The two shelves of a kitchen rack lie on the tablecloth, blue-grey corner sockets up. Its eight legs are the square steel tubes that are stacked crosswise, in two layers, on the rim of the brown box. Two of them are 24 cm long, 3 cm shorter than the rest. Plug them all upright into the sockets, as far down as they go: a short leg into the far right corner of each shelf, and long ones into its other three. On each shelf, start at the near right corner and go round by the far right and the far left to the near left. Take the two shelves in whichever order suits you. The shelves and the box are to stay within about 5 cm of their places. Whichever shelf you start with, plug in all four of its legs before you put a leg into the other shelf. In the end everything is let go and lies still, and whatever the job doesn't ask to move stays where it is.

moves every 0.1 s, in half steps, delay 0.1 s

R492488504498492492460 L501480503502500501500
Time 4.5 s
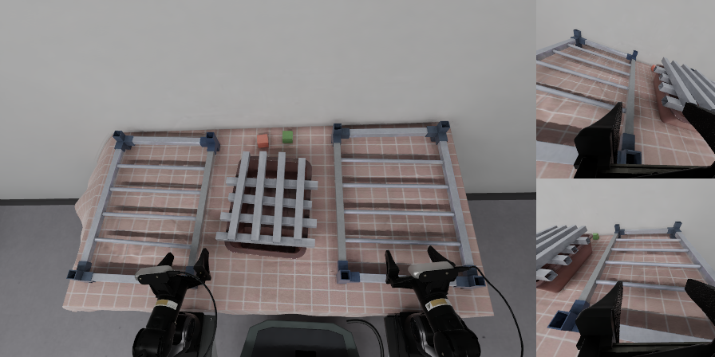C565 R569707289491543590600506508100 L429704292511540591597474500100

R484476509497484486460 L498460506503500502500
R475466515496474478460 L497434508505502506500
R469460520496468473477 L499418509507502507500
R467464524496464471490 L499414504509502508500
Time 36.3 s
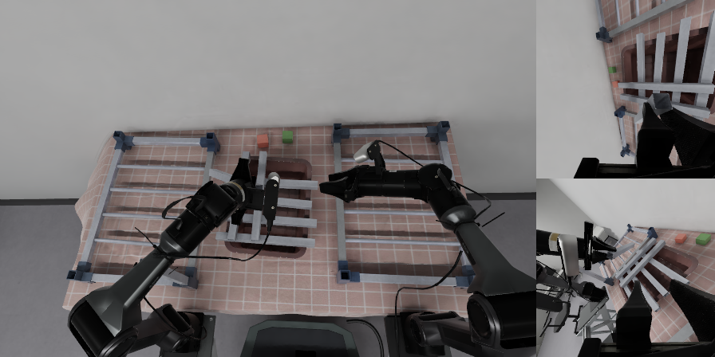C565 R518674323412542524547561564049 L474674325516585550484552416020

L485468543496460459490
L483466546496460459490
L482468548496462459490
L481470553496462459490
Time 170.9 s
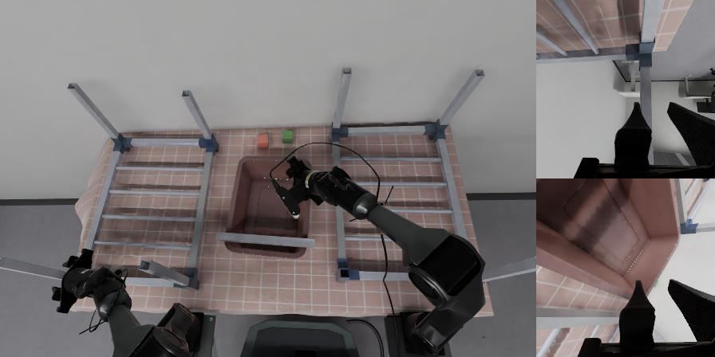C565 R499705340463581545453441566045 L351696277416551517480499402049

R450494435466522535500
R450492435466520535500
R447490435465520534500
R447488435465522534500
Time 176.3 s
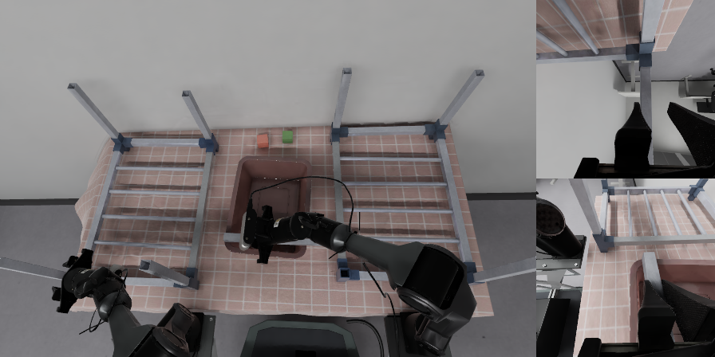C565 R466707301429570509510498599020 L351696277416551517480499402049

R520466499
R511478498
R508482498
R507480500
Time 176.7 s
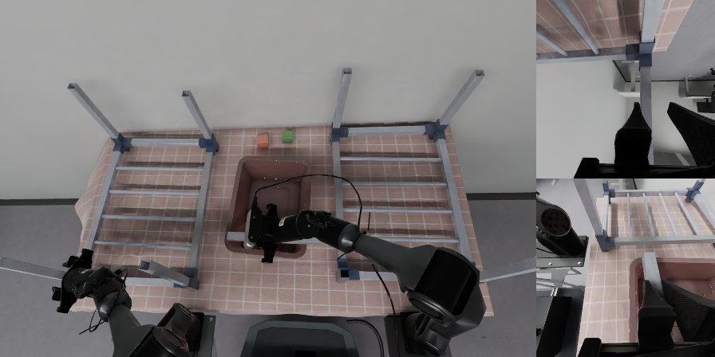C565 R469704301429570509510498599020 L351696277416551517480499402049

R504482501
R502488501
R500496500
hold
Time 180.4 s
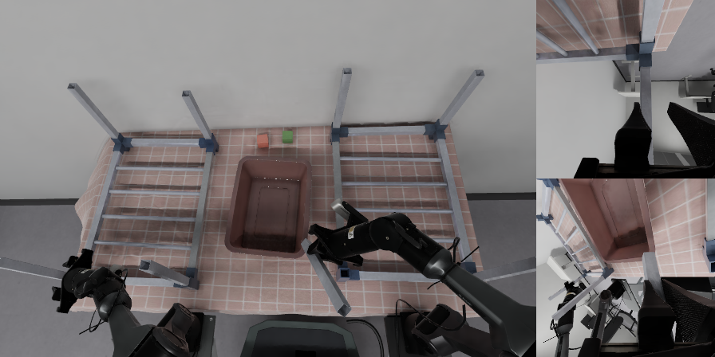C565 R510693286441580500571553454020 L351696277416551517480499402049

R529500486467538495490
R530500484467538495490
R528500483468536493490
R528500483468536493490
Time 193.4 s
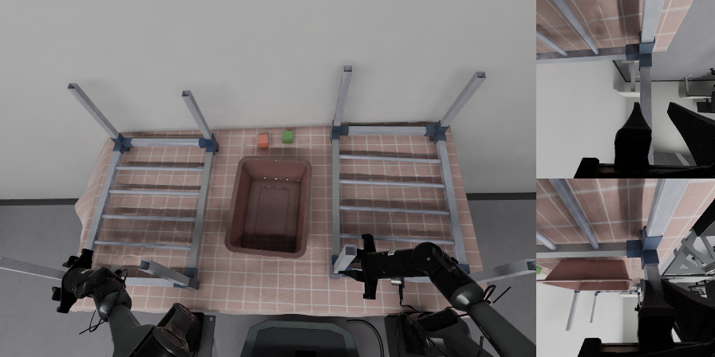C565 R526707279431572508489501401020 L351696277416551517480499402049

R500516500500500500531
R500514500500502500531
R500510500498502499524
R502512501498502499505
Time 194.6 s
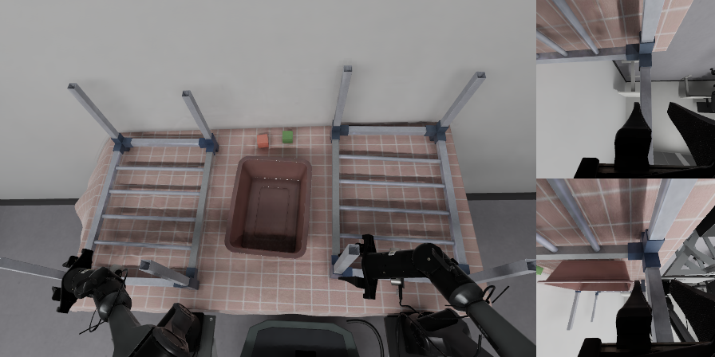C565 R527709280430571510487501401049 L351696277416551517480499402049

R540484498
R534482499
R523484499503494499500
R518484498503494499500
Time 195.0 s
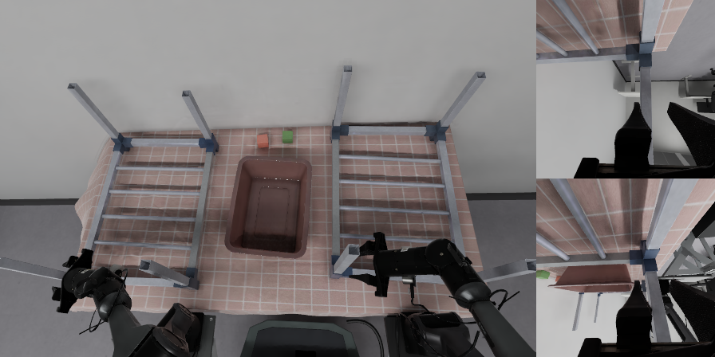C565 R534708280430571508487499401049 L351696277416551517480499402049

R517484500
R517486500
R518486498
R520486499
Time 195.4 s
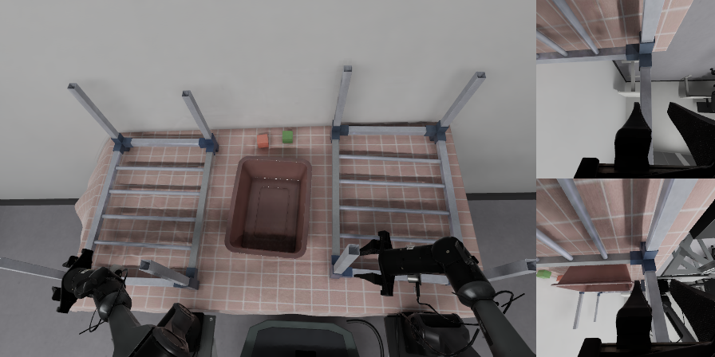C565 R536707281430571507488498401049 L351696277416551517480499402049

R517486500
R513488499
R507490497
R504492498
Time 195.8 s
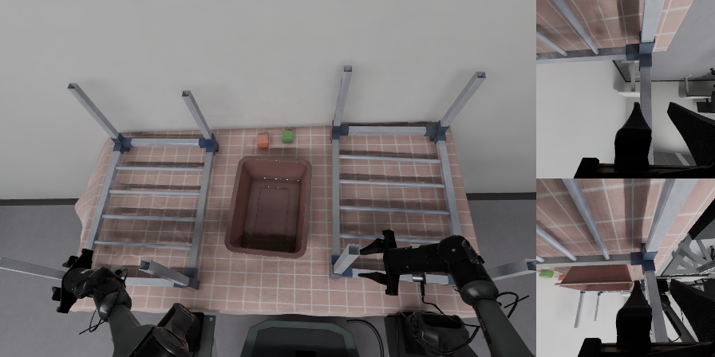C565 R538706281430571507488499401049 L351696277416551517480499402049

R504492498
R504492498
R504492498
R501494498
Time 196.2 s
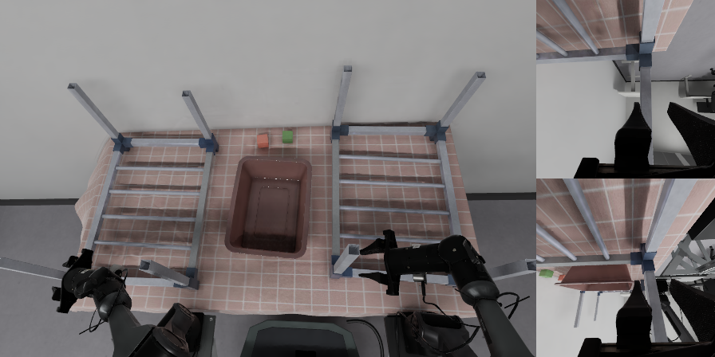C565 R539706281430571507489499401049 L351696277416551517480499402049

R501496498
hold
hold
hold
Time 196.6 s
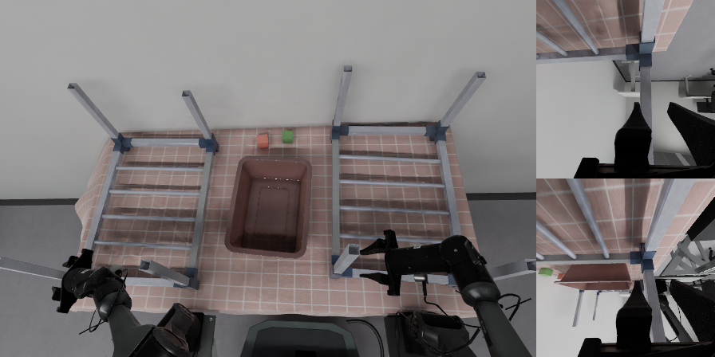C565 R539705281430571507490500401049 L351696277416551517480499402049

hold
hold
hold
hold
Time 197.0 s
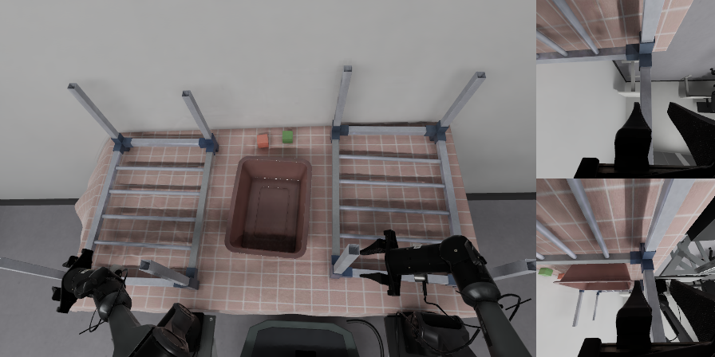C565 R539705280430571507490500401049 L351696277416551517480499402049

hold
hold
hold
hold
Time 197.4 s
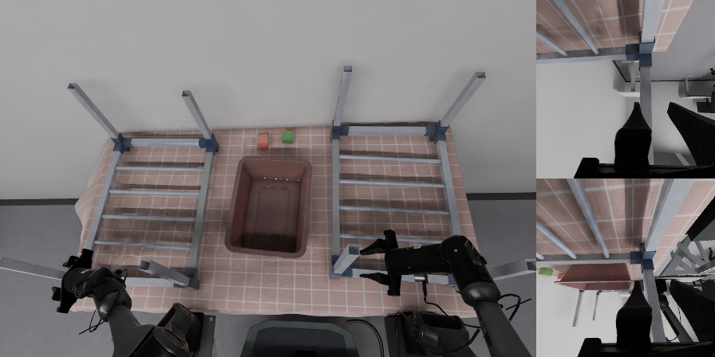C565 R539705280430571507490500401049 L351696277416551517480499402049

hold
hold
hold
hold
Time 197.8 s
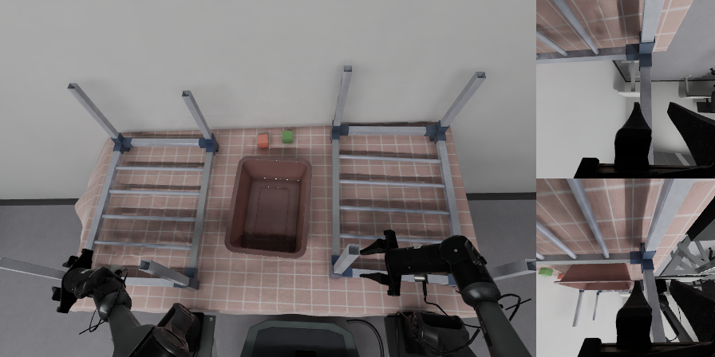C565 R539705280430571507490500401049 L351696277416551517480499402049

done
